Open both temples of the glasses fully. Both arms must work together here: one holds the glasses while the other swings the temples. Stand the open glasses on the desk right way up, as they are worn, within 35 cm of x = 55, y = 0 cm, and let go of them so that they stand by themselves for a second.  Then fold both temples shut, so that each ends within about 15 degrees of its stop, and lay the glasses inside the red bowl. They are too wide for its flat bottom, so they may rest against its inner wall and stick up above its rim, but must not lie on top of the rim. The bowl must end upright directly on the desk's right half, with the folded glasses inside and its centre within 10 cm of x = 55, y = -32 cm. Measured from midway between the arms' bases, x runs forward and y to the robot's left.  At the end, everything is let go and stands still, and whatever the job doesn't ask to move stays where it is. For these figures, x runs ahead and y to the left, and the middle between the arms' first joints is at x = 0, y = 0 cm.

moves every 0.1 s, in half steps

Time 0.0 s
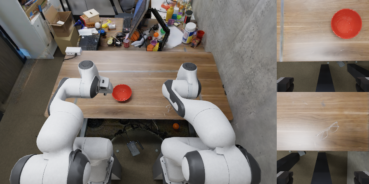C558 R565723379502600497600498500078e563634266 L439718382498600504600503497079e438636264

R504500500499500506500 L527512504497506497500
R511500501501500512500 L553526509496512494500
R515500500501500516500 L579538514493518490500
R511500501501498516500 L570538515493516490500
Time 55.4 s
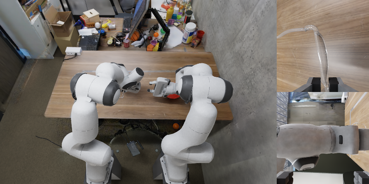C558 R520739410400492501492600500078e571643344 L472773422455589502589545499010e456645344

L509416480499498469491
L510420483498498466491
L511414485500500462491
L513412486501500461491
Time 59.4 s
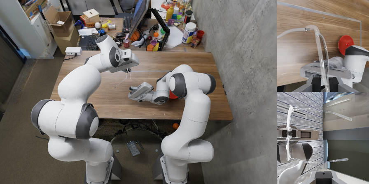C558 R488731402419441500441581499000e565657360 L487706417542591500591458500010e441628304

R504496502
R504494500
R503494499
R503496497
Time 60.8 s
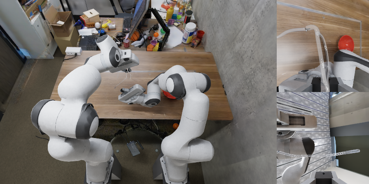C558 R473723393428431497431572494000e560658361 L487706417542591500591458500010e441628304

R419480480495500520500
R434486520492498516500
R445492556492494512500
R468502589488488508500
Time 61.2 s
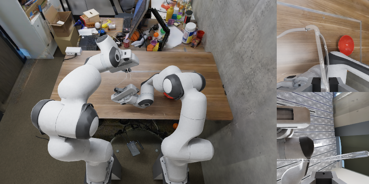C558 R464719394433426498426567492000e557660363 L487706417542591500591458500010e441628304

R486510608483482503500
R492516600482482501500
R501512597478480499500
R510506597477476498500
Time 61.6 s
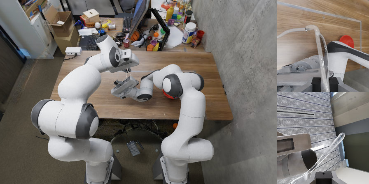C558 R464718407434425498426565481000e558664365 L487706417542591500591458500010e441628304

R513504587477476498500
R522494585478478499500
R530486582481480498500
R527486570483482499500
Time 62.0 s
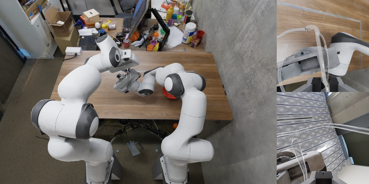C558 R468714418435424498429562468000e561666366 L487706417542591500591458500010e441628304

R536478565486486498500
R543470559488488497500
R531478543491492496500
R525478531494494495500
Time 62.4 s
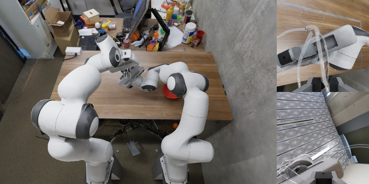C558 R475710426436424499430560462000e564665366 L487706417542591500591458500010e441628304

R518480519495496496500
R513506515501500494500
R514530513505504494500
R513548539512514492500
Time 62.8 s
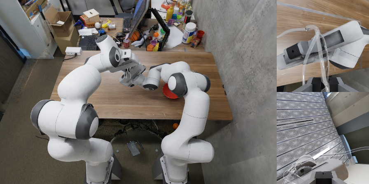C558 R478710428435424499430561463000e565665366 L487706417542591500591458500010e441628304

R509560561521520492500
R499552555519516493500
R477550564520516494500
R455546569523516493500
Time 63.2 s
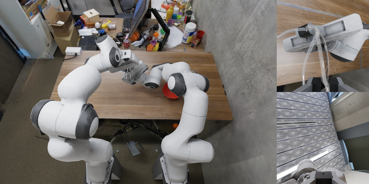C558 R480714436433425502427564476000e565669369 L487706417542591500591458500010e441628304

R452538562523514493500
R430540543520512494500
R415544522520512496500
R418544511515510496500
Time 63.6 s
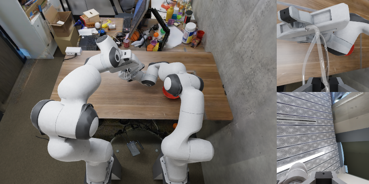C558 R472717442432427499427567487000e561676372 L487706417542591500591458500010e441628304

R426540479512510497500
R437536456510508498500
R458528461505508498500
R478518443
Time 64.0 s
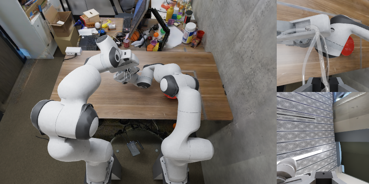C558 R464720437432426498427568493000e557678373 L487706417542591500591458500010e441628304

R496510428
R505504421
R521488411
R535476406
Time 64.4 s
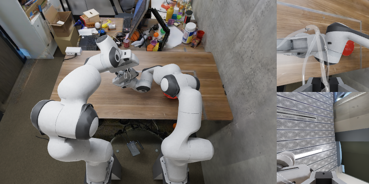C558 R464721428433426499426567493000e558674371 L487706417542591500591458500010e441628304

R538472412
R549462417501500494500
R556454422501500494500
R550460435501500494500
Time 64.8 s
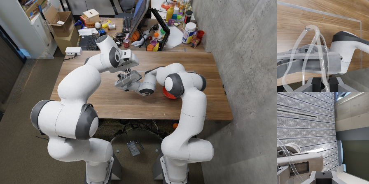C558 R470716418433426500426567493000e561665366 L487706417542591500591458500010e441628304

R549460446503500495500
R550460455
R536472466
R522484475
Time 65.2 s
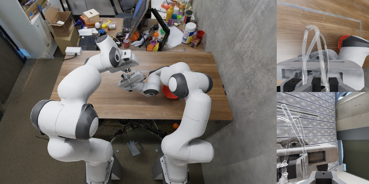C558 R476710414432426500426568494000e564658361 L488706417542591500591458500010e441628304

R515518481
R516544483 L496504505
R538562480502496492500 L496506505
R557576476501496487500 L498506504
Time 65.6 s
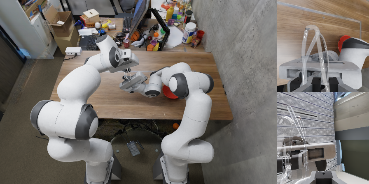C558 R478714412430428500428570494000e565658361 L487705417542591500591458501010e441628303

R554566479502498490500 L501506503
R569544474503498484500 L501506503
R576524469504498478500 L501506503
R588510461504496471500 L501504503
